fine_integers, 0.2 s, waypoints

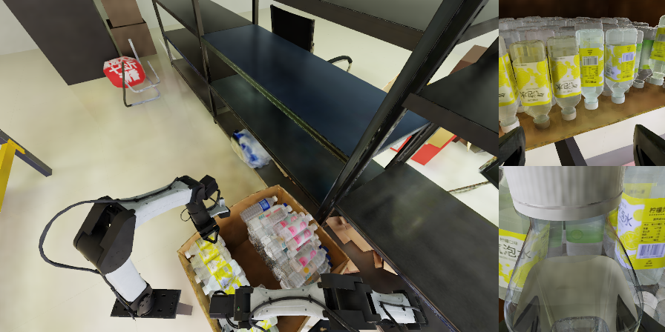R 2 62 -61, 6 -1 -100, 80 59 4, 52. L 216 210 49, -30 -23 -93, -73 -57 38, 72. Camera -43 51 791, 62 2 -78, 2 -100 -1
207,6238,-6073,13892,27510,207,5178,21631,21022,4925,24998,-12235,-2429,7210

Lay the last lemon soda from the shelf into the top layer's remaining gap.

-242,7824,-5105,13563,27754,1032,3008,21644,21026,4931,24995,-12242,-2421,7288
